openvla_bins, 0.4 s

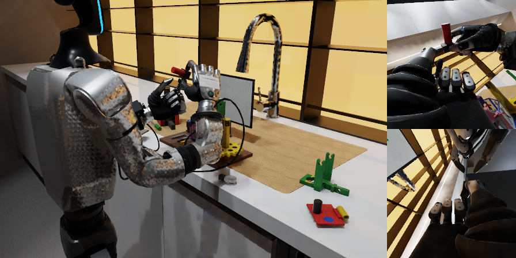R -20 -138 816, -61 -37 70, -35 92 19, 19, tips -5 -79 141, -4 -113 142, 3 -82 91, 19 -84 92, 32 -91 85. L -46 -129 845, 31 -84 -45, 83 2 55, 16, tips -2 87 136, -1 118 138, 6 89 85, 19 95 84, 32 100 78. Camera 378, 0 -94 -33

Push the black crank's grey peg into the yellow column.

147 132 120 117 124 143 0 128 128 128 128 128 128 128 128 128 128 128 128 128 128 128 128 128 128 128 128 128 63 128 128 128 128 128 128 128 128 128 128 128 128 128 128 128
